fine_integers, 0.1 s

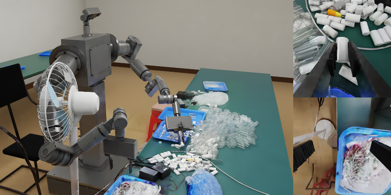R 407 -532 83, 0 -1 -100, 100 3 0, 96. L 618 -108 50, 34 -66 -67, -89 -46 1, 17. Camera 936 -1617 900, -32 88 -34, 94 34 0
40674,-53196,8346,21891,22483,-154,9584,61842,-10757,5045,21760,-13130,9572,1667

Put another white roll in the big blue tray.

40674,-53196,8346,21891,22484,-154,9574,61724,-9316,9539,21885,-13252,9486,124
